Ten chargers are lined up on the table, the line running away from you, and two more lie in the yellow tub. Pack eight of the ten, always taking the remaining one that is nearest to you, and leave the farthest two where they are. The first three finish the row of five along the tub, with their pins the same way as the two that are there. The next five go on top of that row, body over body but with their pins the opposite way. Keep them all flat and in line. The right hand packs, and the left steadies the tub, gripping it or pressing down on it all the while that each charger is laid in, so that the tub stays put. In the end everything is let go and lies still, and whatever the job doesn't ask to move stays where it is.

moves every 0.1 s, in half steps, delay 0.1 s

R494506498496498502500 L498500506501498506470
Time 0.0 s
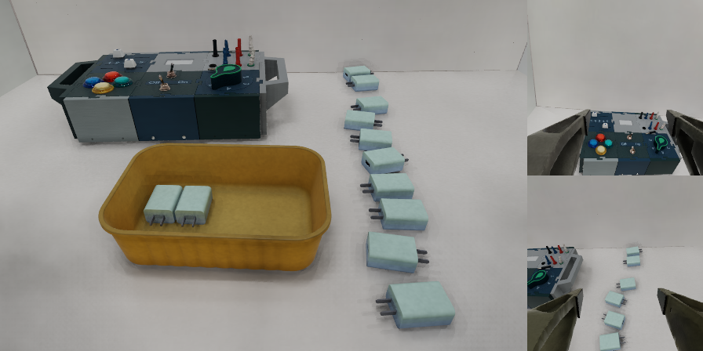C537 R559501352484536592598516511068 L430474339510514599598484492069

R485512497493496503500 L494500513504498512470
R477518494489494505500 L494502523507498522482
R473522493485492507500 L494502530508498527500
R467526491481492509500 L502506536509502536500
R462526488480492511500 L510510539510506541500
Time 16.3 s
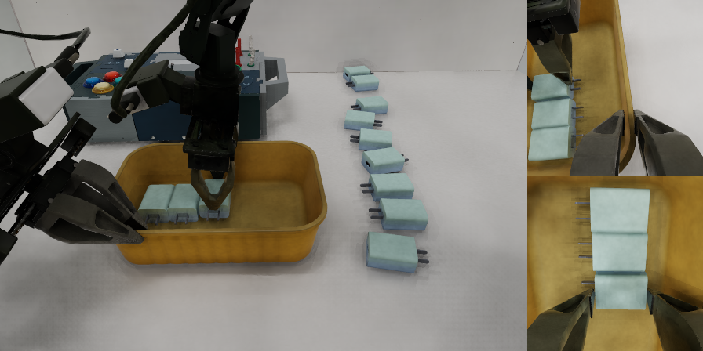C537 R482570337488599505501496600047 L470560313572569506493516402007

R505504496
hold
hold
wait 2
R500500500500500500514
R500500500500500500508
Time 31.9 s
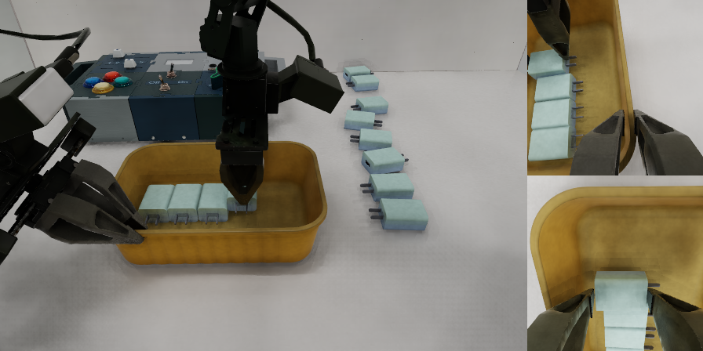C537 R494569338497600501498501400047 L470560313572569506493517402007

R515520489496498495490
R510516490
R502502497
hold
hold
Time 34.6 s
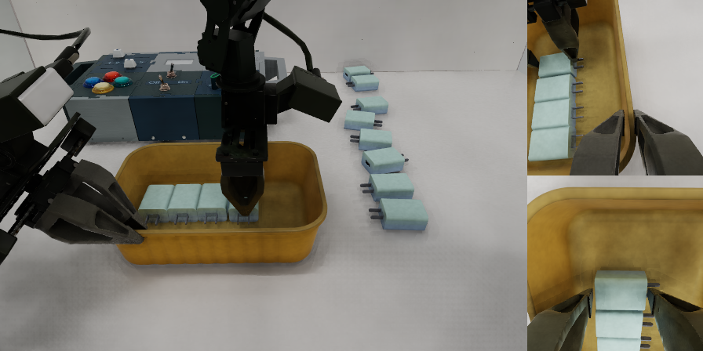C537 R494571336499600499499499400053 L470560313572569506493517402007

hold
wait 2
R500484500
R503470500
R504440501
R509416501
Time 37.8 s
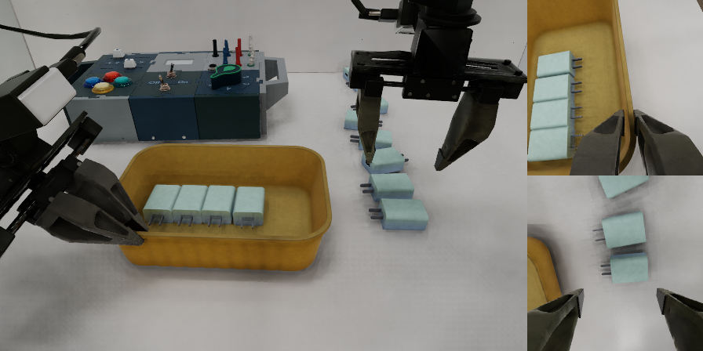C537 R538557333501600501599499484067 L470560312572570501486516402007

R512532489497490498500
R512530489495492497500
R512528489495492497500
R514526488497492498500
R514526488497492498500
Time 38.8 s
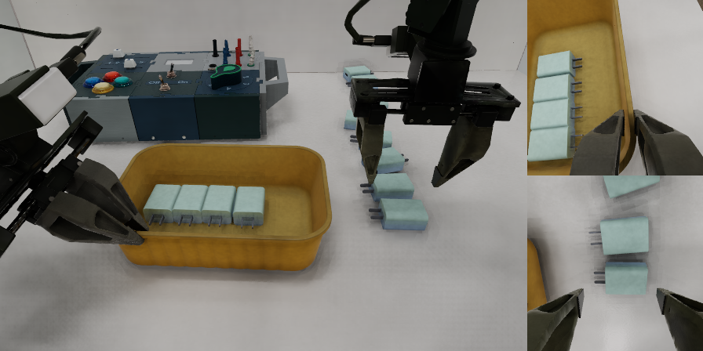C537 R538563333501600501600499493067 L470560312572570501486516402007

R511510488
R507508493
R503504495
R502502497
hold
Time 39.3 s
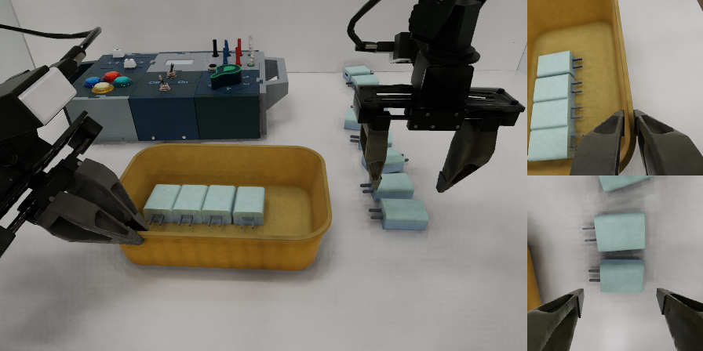C537 R540564332502600500600498493067 L470560312572570501486516402007

hold
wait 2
R502512501
R503520500
R503518500
R503516500
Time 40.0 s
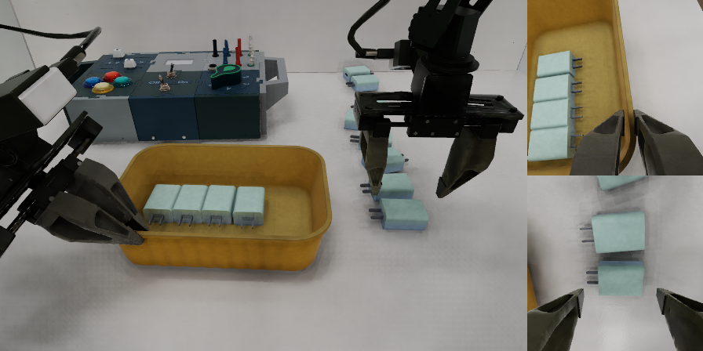C537 R540567332502600500600498493067 L470560312572570501486516402007

R501516498
R501518498
R500516500
R500516500
R501516498
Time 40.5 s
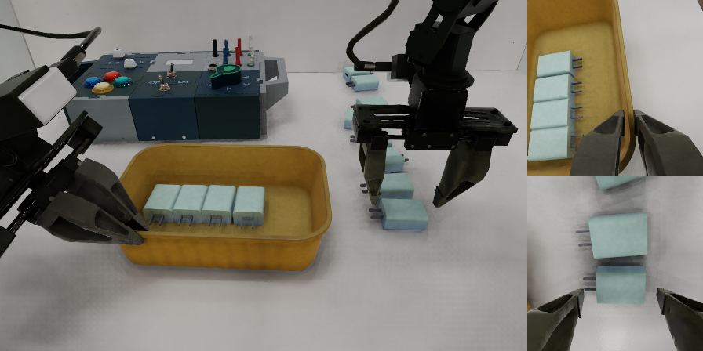C537 R540570332502600500600498493067 L470560312572570501486516402007

R500512500
R501508498
hold
hold
hold
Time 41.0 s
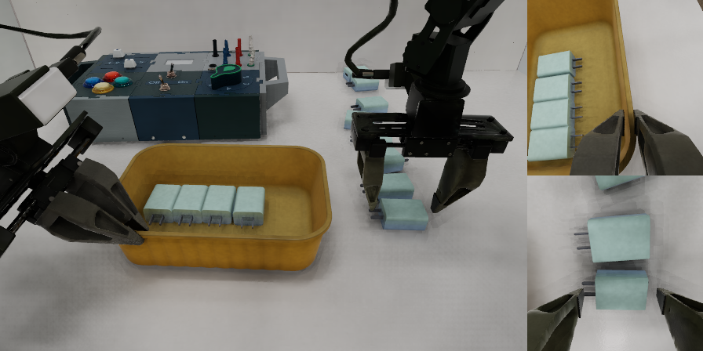C537 R540572332502600500600498493067 L470560312572570501486516402007

hold
R501500498498502499470
R501500498498502499470
R500500500500500500481
R499500502500500500491
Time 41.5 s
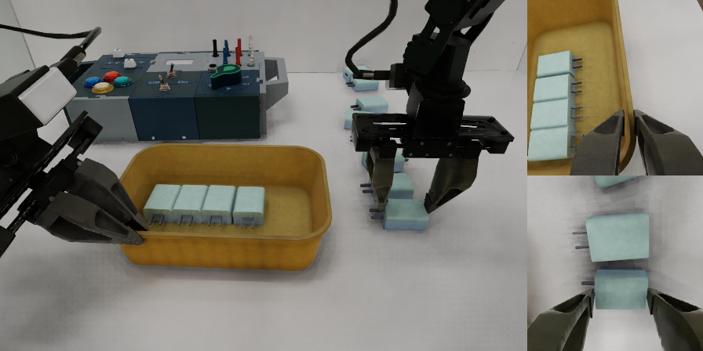C537 R540572332502600500600498493047 L470560312572570501486516402007

R499500502500500500491
R499500502500500500491
R499484502
R499468502
R497442505502498501490
R493424507503496502490
R486426510503480502490
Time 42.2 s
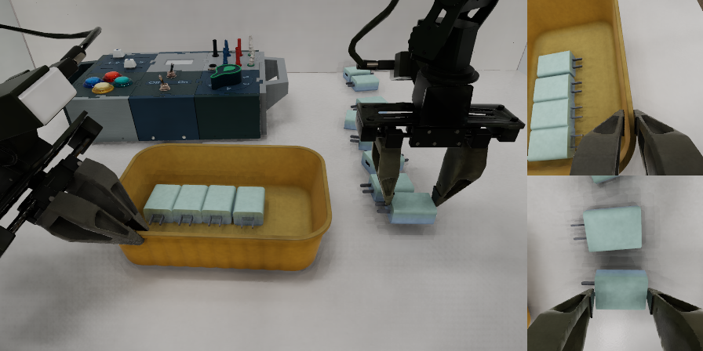C537 R541567330504600498600496493047 L470560312572570501486516402007

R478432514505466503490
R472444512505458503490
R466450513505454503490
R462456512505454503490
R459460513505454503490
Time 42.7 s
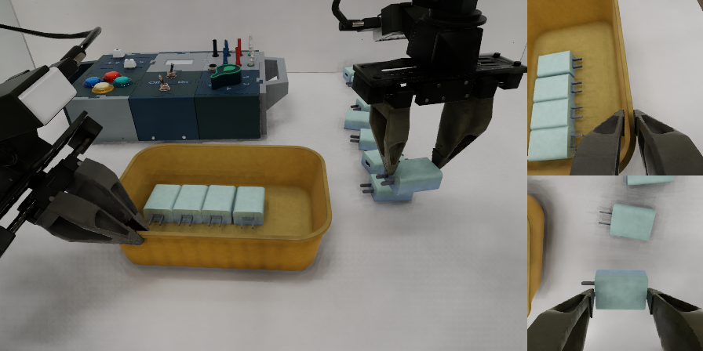C537 R538556331504600498598496519047 L470560312572570501486516402007

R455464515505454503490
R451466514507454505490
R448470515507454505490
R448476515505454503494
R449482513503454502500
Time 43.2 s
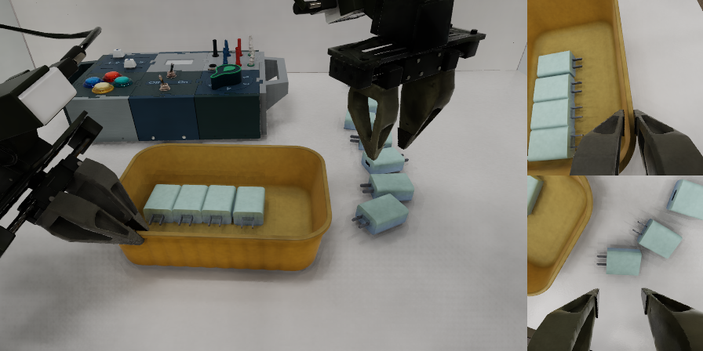C537 R530551332503600501586497552037 L470560312572570501486516402007

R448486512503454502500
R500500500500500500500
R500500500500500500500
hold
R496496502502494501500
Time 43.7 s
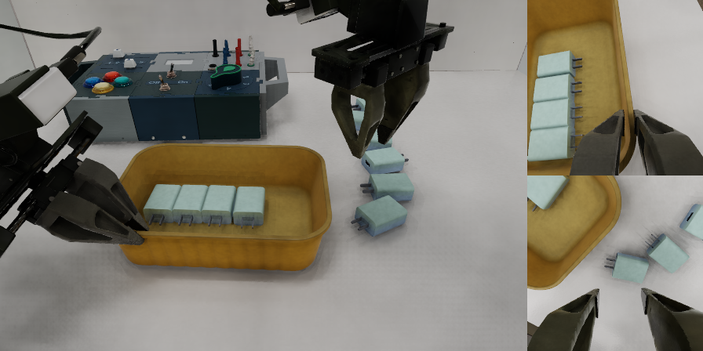C537 R526551332504600501576497564037 L470560312572570501486516402007

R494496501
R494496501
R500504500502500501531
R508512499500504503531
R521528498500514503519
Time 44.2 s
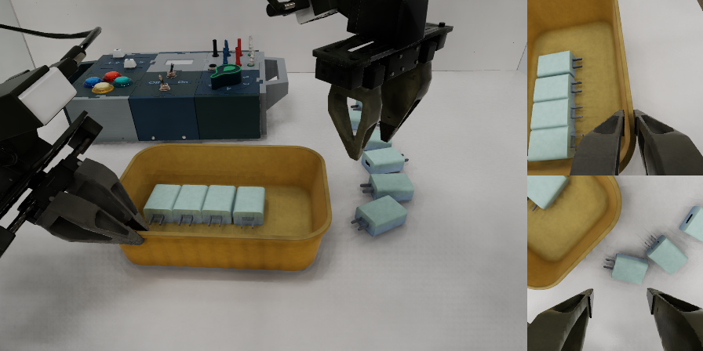C537 R526551332503600501576497565056 L470560312572570501486516402007

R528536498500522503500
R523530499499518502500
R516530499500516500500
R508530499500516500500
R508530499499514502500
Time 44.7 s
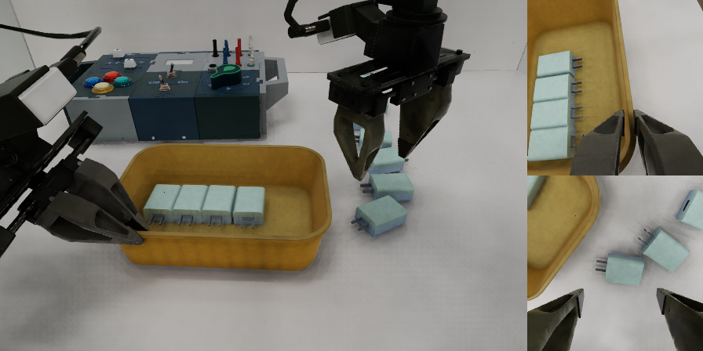C537 R530557332502600501583497556067 L470560312572570501486516402007

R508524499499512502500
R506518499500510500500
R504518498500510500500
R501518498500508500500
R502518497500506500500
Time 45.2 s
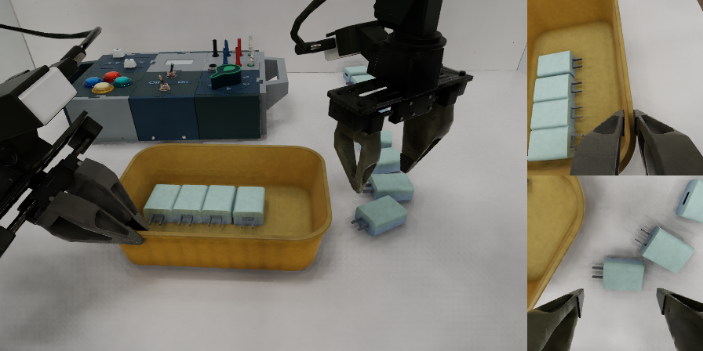C537 R531562332502600501587498549067 L470560312572570501486516402007

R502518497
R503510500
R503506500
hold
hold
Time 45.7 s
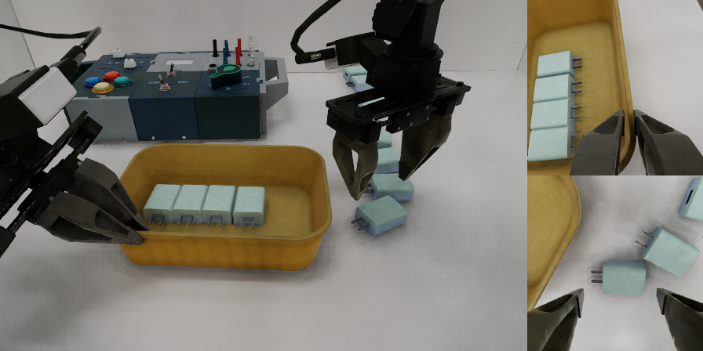C537 R531564332502600501588498548067 L470560312572570501486516402007

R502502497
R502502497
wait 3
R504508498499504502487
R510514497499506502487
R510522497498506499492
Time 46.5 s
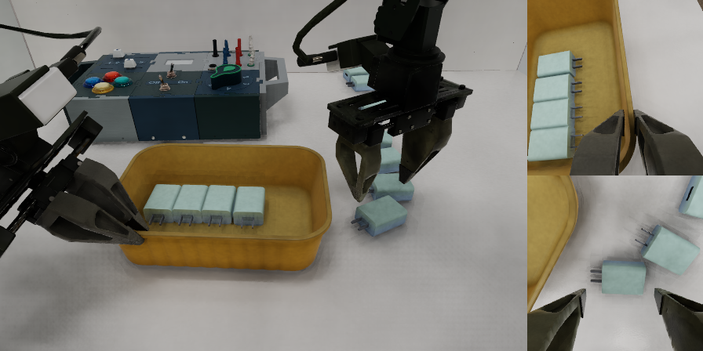C537 R532565332501600501589498546055 L470560312572570501486516402007

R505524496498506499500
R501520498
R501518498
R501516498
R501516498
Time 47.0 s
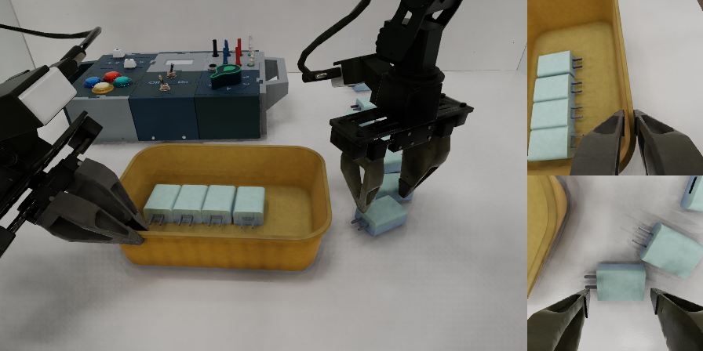C537 R533570331502600500590498544055 L470560312572570501486516402007

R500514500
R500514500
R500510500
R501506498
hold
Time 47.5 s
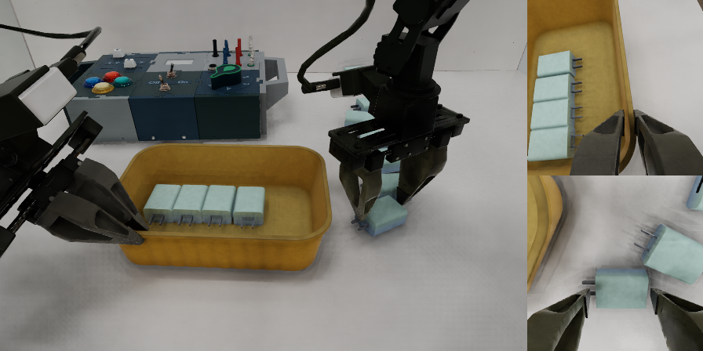C537 R533572331502600500590498544055 L470560312572570501486516402007

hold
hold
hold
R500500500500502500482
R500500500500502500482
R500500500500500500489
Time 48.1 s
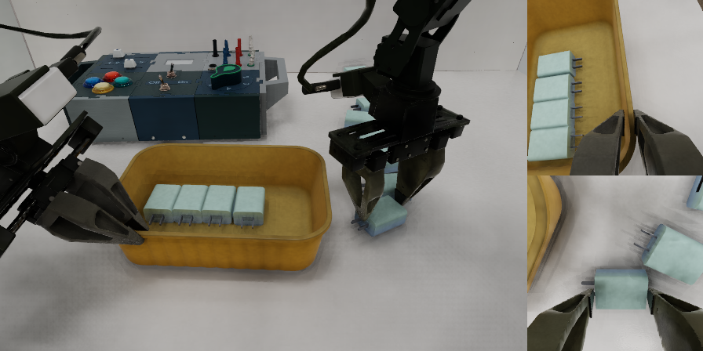C537 R533572331502600500590498543047 L470560312572570501486516402007

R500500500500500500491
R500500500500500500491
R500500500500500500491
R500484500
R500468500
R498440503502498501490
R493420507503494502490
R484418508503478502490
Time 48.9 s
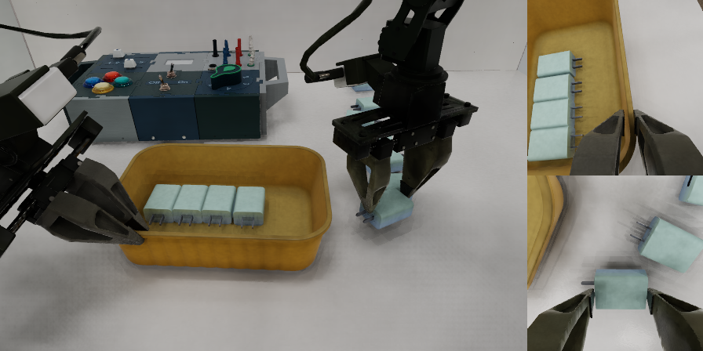C537 R534567330503600499590498543047 L470560312572570501486516402007

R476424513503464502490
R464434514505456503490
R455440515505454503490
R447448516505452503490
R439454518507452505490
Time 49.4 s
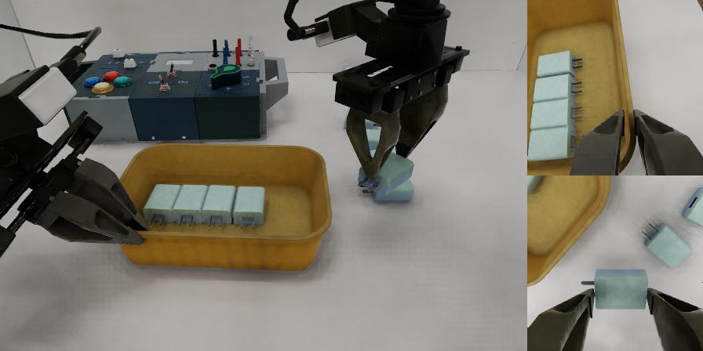C537 R530555330504600499575498566047 L470560312572570501486516402007

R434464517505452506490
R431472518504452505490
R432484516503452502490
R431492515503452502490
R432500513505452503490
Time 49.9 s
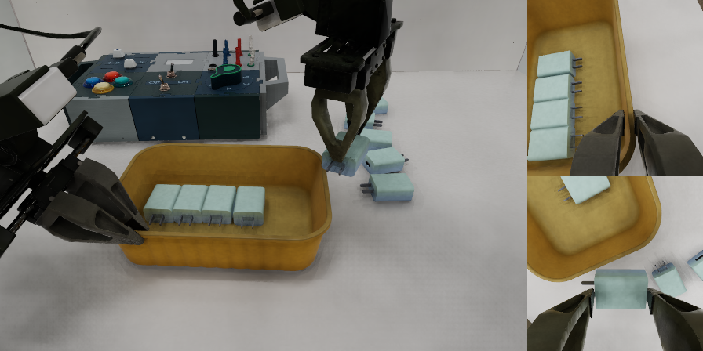C537 R518551332502600501547498588047 L470560312572570501486516402007

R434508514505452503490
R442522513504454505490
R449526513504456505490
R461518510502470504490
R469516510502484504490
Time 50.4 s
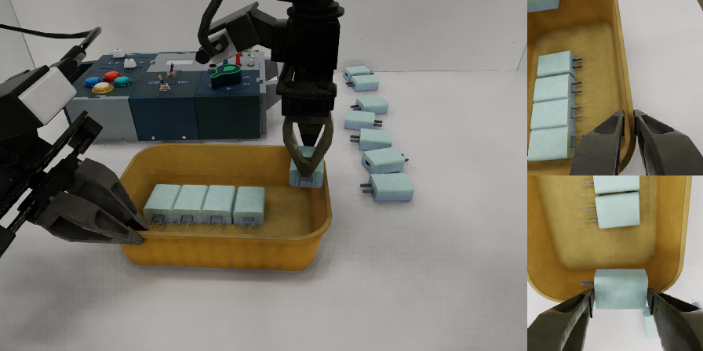C537 R509556333502600502515498599047 L470560312572570501486516402007

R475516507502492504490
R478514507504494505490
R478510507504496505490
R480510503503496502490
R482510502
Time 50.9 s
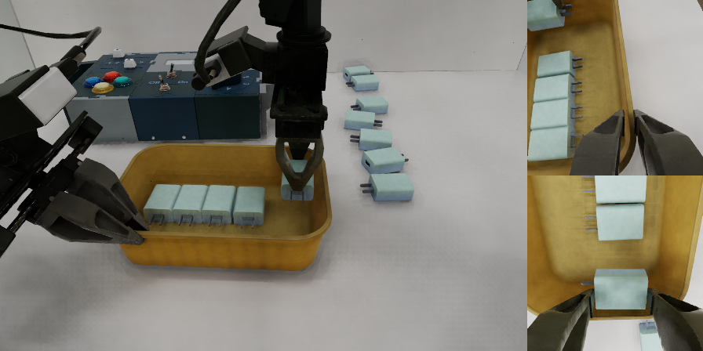C537 R507562334501600503510497599047 L470560312572570501486516402007

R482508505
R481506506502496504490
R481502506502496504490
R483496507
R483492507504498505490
